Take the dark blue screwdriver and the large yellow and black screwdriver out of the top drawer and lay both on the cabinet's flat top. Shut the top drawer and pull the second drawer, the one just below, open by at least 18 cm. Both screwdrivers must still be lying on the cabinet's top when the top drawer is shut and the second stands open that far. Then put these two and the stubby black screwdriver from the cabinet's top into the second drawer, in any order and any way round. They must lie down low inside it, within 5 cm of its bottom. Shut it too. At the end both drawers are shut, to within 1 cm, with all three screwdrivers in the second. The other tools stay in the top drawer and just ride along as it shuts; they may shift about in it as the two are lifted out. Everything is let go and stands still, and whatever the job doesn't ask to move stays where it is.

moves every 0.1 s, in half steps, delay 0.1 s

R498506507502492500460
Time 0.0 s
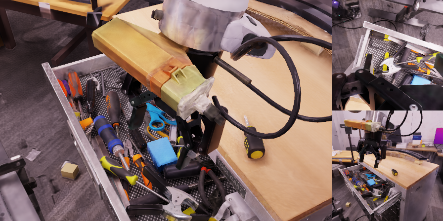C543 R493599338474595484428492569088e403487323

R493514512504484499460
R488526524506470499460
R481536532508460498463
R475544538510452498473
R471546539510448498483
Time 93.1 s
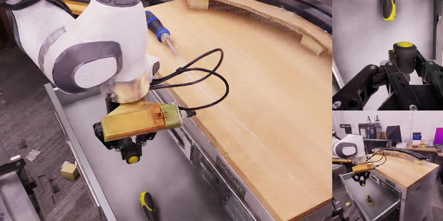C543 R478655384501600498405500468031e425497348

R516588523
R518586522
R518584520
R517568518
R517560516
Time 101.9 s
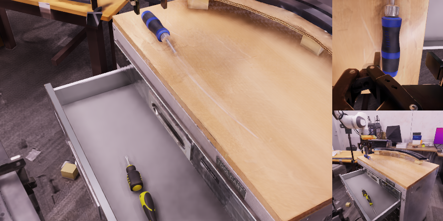C543 R487615465498600501410499456068e428509367

R531522500497498495500
R529520499497498495500
R529520499497498495500
R525518500
R517514502
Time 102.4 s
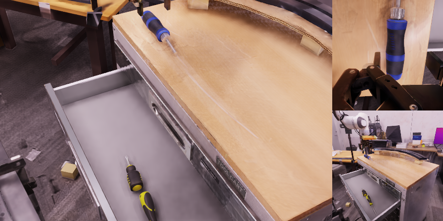C543 R489616464499600500410500456068e429510368

R511508503
R505502503
hold
R498496500
R498496499
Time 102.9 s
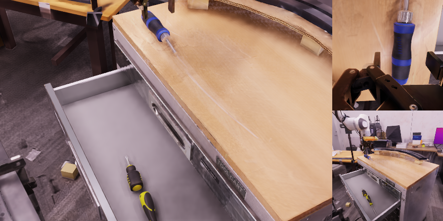C543 R491618465500600500411500455068e430512369

R497498497
R497498497
R497498497
R497498497
R497498497
R497498497
R497498497
R497498497
R497498497
R497498497
R497498497
R497500497
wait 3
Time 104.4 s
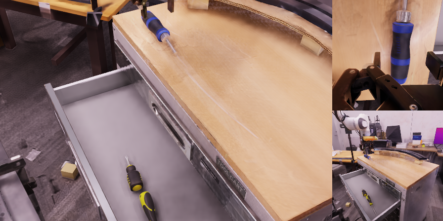C543 R490617465500600500411500455068e430511369

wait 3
R505518503
R507536504500504500500
R510552506
R510562508
R511552510
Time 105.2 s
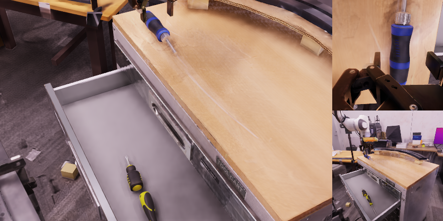C543 R490622464500600499410500456068e431512370

R511546510
R511542510
R511532510
R510526508
R510520508500504500460
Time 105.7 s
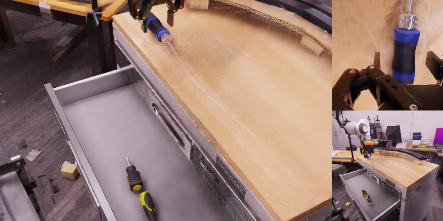C543 R490627464500600499410499456068e432514371

R510514508500504500460
R510512508500504500460
R508512508500502500460
R508512508500502500460
R509510510500502498465
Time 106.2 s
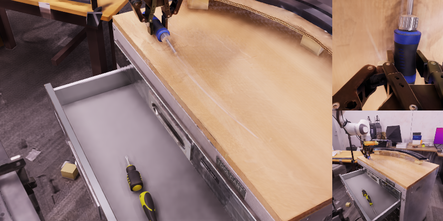C543 R490628464499600499410499456034e432515371

R508510508500502498468
R508510508500502500468
R505510505500500500468
R503510503
R500510500
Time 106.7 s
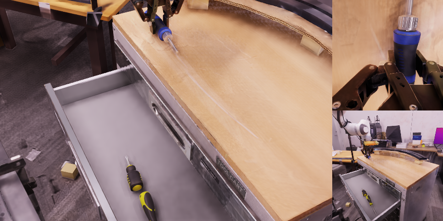C543 R491628465500600500410500457033e433515372

R500510500
R500510500
R500498500
R500488500
R500478498
R498470499
R497470497
R497472495
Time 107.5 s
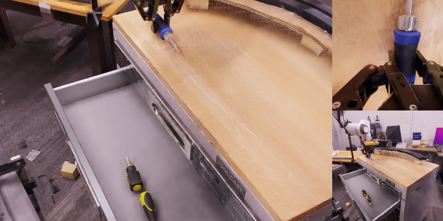C543 R492628466500600500410500457033e433516372

R494474493
R492476492
R492478492
R492482492
R492488494
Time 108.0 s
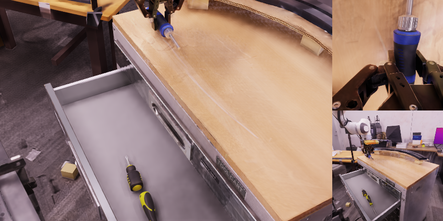C543 R492626466500600500410500457033e433515372

R493492496
R493498496
R495502495
R497504495
R499504496
